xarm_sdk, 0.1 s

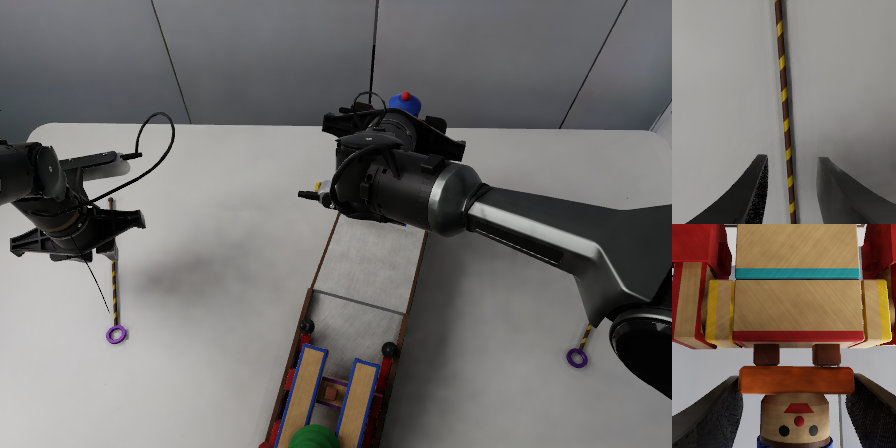R 438 -72 227, 83 -23 -50, 28 96 1, 60. L 344 353 61, 17 5 -98, 30 -95 0, 27. Camera -35 5 665, 58 1 -81, 1 -100 0
right.set_servo_cartesian([437.6, -72.3, 227.1, 178.7, 60.0, 162.8])
right.set_gripper_position(541)
left.set_servo_cartesian([344.3, 353.5, 61.0, 180.0, -10.4, 17.6])
left.set_gripper_position(241)

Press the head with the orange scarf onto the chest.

right.set_servo_cartesian([436.7, -72.2, 227.7, 179.3, 59.1, 163.3])
right.set_gripper_position(412)
left.set_servo_cartesian([344.1, 353.5, 61.0, 180.0, -10.5, 17.6])
left.set_gripper_position(240)
